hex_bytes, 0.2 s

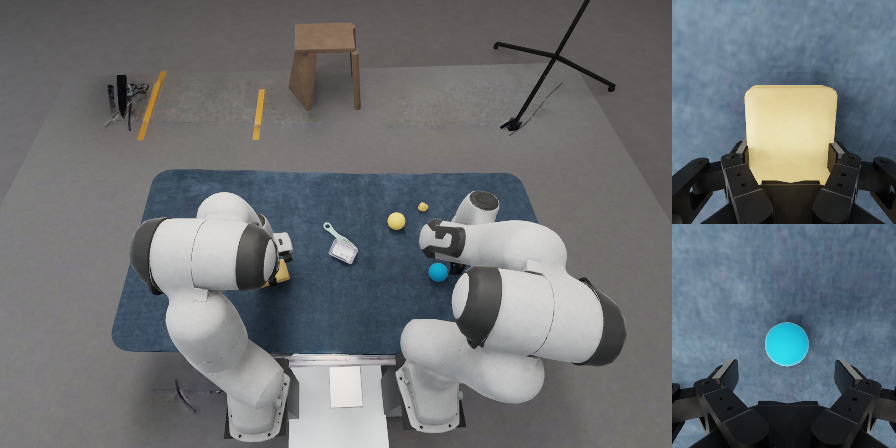R 356 1046 504, 0 100 1, 5 1 -100, 85. L -219 1137 495, 0 100 0, 32 0 -95, 61. Camera 1181, 0 86 52, 100 0 0

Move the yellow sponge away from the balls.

8008008008008008000167E180188D7FF7F3800BF9
